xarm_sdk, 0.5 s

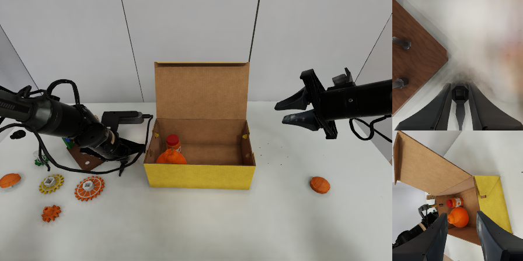R 385 -215 197, 50 66 -55, -19 -54 -82, 35. L 411 203 24, 42 0 -91, -1 -100 0, 20. Camera 15 -16 491, 73 1 -68, -1 -100 -2
right.set_servo_cartesian([385.0, -214.8, 196.6, -124.1, -8.2, -31.6])
right.set_gripper_position(297)
left.set_servo_cartesian([411.4, 202.5, 23.8, -180.0, -24.7, -0.6])
left.set_gripper_position(175)

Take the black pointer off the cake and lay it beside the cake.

right.set_servo_cartesian([385.1, -214.7, 196.9, -124.1, -8.2, -31.6])
right.set_gripper_position(293)
left.set_servo_cartesian([407.9, 201.9, 21.2, -180.2, -24.0, -0.5])
left.set_gripper_position(326)
